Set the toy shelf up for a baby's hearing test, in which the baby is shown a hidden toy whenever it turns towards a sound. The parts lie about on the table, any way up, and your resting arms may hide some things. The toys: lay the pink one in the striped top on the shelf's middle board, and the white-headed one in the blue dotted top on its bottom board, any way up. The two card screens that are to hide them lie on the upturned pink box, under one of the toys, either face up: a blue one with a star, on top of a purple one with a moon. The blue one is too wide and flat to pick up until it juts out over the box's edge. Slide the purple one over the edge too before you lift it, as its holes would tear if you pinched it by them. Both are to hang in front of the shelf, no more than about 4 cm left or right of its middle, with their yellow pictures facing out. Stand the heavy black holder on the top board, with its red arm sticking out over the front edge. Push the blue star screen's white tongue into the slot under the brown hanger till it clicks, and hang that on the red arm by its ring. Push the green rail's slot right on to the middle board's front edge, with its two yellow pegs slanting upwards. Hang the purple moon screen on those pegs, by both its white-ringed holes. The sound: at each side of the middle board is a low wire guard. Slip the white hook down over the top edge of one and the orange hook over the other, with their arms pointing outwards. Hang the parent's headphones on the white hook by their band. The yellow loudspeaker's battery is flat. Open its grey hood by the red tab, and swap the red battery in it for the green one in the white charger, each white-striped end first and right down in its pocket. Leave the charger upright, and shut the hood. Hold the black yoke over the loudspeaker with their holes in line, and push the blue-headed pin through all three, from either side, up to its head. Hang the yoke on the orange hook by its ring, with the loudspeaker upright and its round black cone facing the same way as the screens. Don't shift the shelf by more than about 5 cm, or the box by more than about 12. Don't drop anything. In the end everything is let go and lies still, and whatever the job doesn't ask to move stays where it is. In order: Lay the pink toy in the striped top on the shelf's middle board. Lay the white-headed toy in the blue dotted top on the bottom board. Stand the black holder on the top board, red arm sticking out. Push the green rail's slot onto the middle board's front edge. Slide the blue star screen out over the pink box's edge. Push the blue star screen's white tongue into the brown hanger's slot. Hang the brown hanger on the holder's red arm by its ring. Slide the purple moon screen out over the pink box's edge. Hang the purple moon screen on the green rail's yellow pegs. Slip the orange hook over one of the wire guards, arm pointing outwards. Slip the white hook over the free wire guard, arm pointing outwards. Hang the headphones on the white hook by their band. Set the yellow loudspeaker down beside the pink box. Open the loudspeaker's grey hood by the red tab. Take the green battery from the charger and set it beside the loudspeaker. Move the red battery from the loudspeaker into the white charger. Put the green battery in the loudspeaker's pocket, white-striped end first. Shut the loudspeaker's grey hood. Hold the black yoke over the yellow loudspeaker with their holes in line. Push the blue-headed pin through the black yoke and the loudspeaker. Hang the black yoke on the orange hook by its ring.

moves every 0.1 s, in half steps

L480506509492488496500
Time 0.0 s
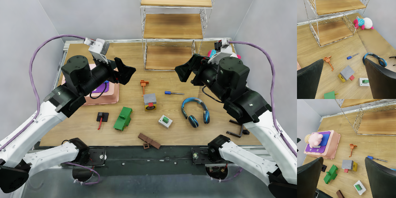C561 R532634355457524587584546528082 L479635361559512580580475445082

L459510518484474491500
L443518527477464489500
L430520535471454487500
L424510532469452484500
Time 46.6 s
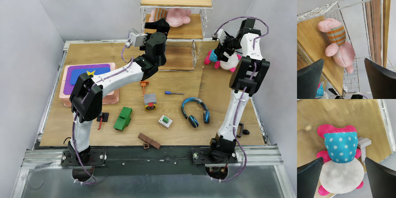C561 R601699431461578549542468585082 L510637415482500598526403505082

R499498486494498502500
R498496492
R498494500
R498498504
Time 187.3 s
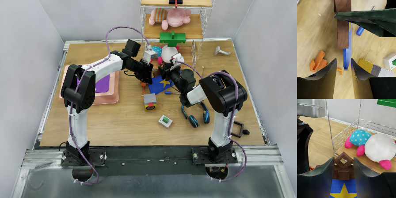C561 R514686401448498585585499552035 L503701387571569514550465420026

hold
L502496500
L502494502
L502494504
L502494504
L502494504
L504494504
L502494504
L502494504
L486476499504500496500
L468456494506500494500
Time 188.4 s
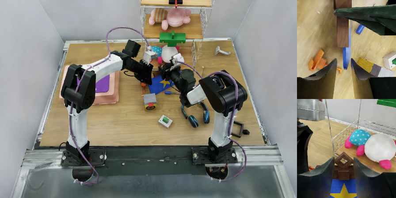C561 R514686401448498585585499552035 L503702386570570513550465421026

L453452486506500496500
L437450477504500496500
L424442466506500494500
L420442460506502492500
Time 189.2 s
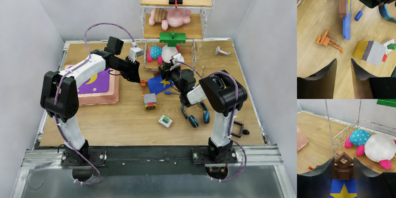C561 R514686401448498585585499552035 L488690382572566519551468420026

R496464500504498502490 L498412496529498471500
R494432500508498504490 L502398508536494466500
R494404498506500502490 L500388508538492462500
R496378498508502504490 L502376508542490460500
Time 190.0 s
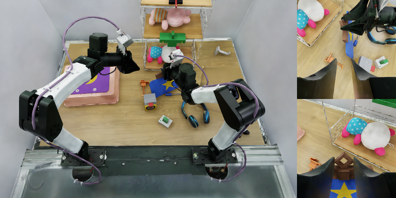C561 R517685397455518587589499546035 L489663382584536540548481414026

R489322515535512520490 L498456504515496483500
R485316517539510522490 L496460502515496483500
R481304519545506524490 L494464502513496485500
R481308525551500528490 L494470500511498489500
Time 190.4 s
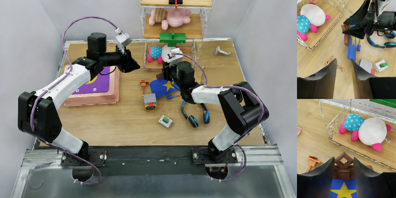C561 R518683396460523589591498542035 L489660383585531542548482414026

R483330525549500526490 L494476500508498490500
R479336525547498526490 L494482498506498492500
R479332525549496528490 L492484498506498494500
R479336523547496526490 L492486498504498494500
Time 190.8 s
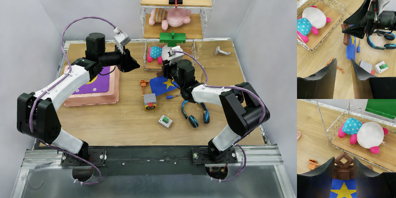C561 R518680397461521589591498541035 L489659383586529542548482414026

R481358517543496524490 L496488498
R492354506533508518490 L498462502513496489500
R502354494519522511490 L500434504523494481500
R511346485510532506490 L500406506533492474500
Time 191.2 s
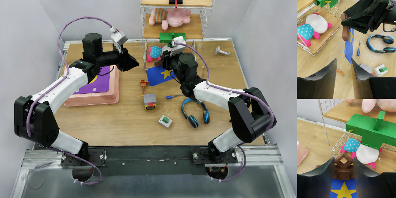C561 R516662399461507592592499539035 L488655382586523545549484414026

R525344481502542504490 L500384508540490468500
R537368484492548500490 L502378510542490466500
R541402486482552495490 L503380512542488464500
R538430492477552489490 L503384514540486464500
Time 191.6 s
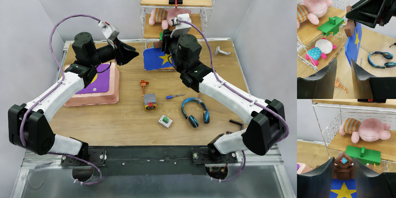C561 R517628395479500598598503521035 L488636382587497549549495413026

R534442494473554485490 L501386516538486464500
R532452496477546485490 L501414514527488473500
R526466499479538485490 L499444512517490483500
R524480499479530485490 L501474512506492490500
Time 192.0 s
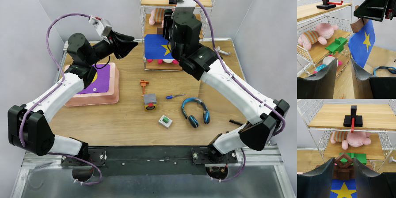C561 R521611392498506600600502502035 L488624383584479550551501414026

R516498505483522487490 L501490512500492494500
R510486506486514491490 L501498512498492496500
R508484510488508491490 L501502512498492498500
R503472514490506494490 L504504510498494500500
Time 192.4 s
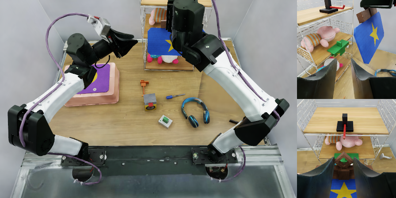C561 R524602391504509600600500496035 L487622384583477551553501415026

R499482516494504494490 L504506508
R499504530492504494490 L504508506
R496526546492504492490 L502508506
R490532548492502492490 L502508504
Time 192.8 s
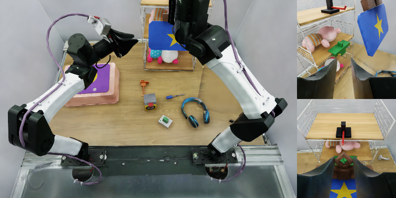C561 R526597391505509599600500495035 L487622384582477553554500416026

R491532554494502494490 L504508502
R490526550496500496490 L504508502
R490518550 L502508502
R488518543 L502504502
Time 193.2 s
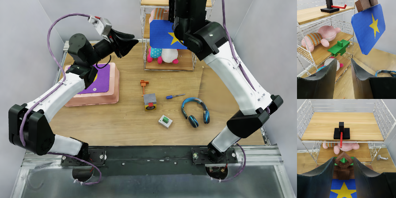C561 R526598395506511599600499494035 L488623384582477553554500416026

R486518543
R486518543
R490516548
R492516548
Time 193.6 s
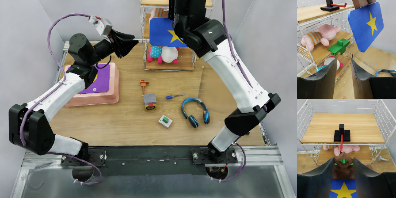C561 R526598397506511599600499494035 L488624385582478553554500416026

R490518544
R488520537 L500496498
R486522531 L500494498
R487522529 L500496498
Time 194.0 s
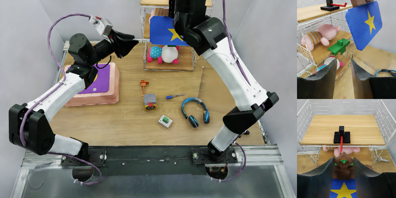C561 R527597398506511599600500495035 L488624385582478553554500416026

R489522529 L500494498
R489522529 L500494498
R489520527 L500496498
R491510520 L500496498
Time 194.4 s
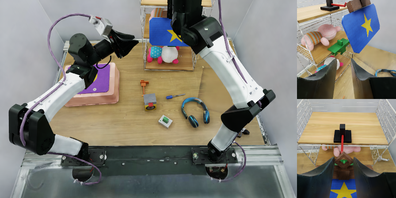C561 R525601401506513599600498495035 L488624385582478553554500416026

R496500510 L500496500
R500490502 L500496500
R502490500 L500494500
R502494498 L500496500
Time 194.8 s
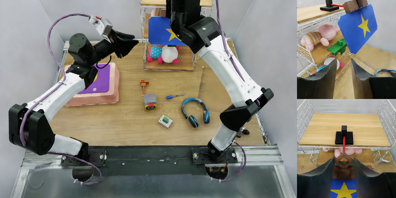C561 R525600402505512599600498495035 L488623384582478552554500416026

R502498498
R504500498
R502502496
R502502496
R502502496
R502502498
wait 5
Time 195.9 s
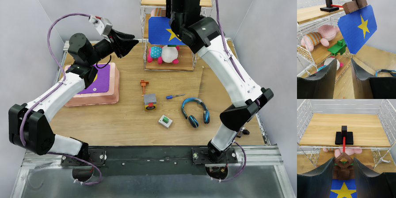C561 R525601403505512599600498495035 L488623384582478552554500416026

R502498496
R502498496
R502498496
R502502502
R502506506
R500510510498500502490
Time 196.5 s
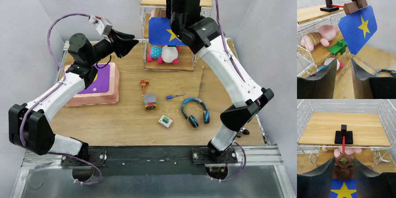C561 R525601403506512599600497495035 L488623384582478552554500416026

R499510514
R497510516498500504490
R495514520496500504490
R491518522494500504490
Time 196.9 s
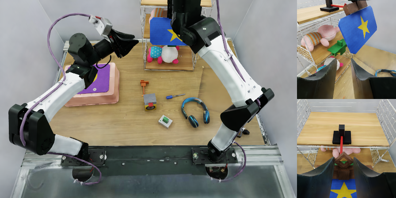C561 R526602403506513599600497494035 L488623384582478552554500416026

R489522523494500504490
R487520521494498504490
R487518519494498504490
R487514515
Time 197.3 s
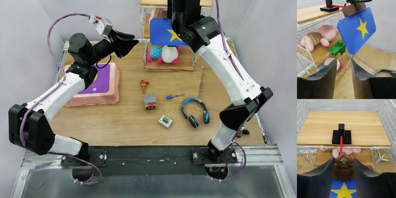C561 R526603404506514599600498494035 L488623384582478552554500416026

R487512513
R487510513
R487510513
R489510511
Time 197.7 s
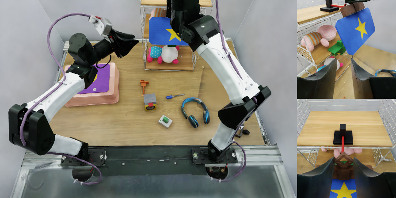C561 R525604406506515599600499494035 L488623384582478552554500416026

R494510508
R500504502
R502496500
R502494498
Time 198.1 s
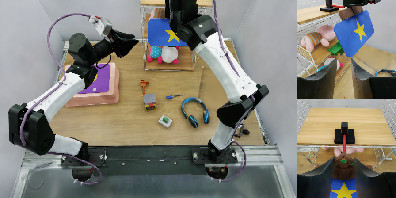C561 R525605406506516598600499495035 L488623384582478552554500416026

R502494498
R502496500
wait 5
R500498502
R500502504
R500504508
R500506510
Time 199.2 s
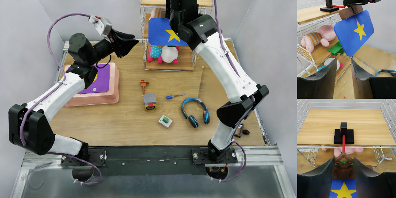C561 R525605407506516598600499494035 L488623384582478552554500416026

R497508512
R495510514
R493514516
R493518518
